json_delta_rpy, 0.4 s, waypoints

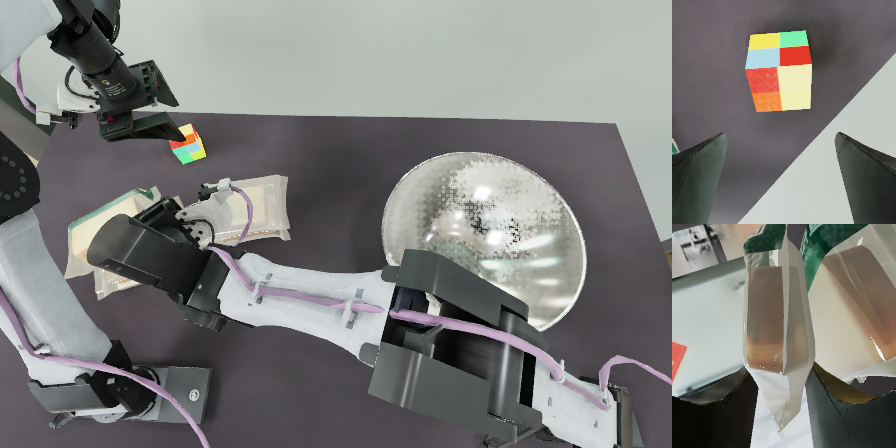R 217 339 113, 58 71 -41, -33 -25 -91, 32. L 450 327 96, 3 0 -100, 93 37 3, 82. Camera 55 0 561, 39 4 -92, 4 -100 -2

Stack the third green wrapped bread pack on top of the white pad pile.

{"right": {"position": {"x": -2.1, "y": 1.6, "z": -7.1}, "rotation": {"roll": -0.8, "pitch": 0.0, "yaw": 0.9}, "grip": 0.33}, "left": {"position": {"x": 2.4, "y": 4.8, "z": -6.6}, "rotation": {"roll": -0.6, "pitch": 0.9, "yaw": 1.8}}}
